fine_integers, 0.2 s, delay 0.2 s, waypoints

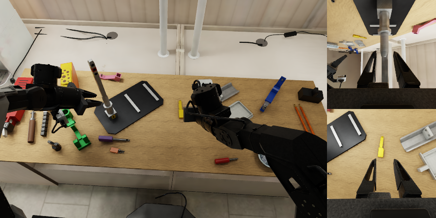R 429 -77 165, 68 24 -69, 21 -97 -13, 30. L 431 247 180, 47 -53 -71, 75 66 1, 31. Camera 40 -6 774, 53 4 -85, 7 -100 0
42860,-7681,16464,-27100,-2158,-11246,3000,43074,24703,18006,9932,21845,-4011,3066

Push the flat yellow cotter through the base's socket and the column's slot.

45702,-5462,12464,-28220,-1800,-11540,2956,43026,24641,17909,9960,21952,-3987,3094
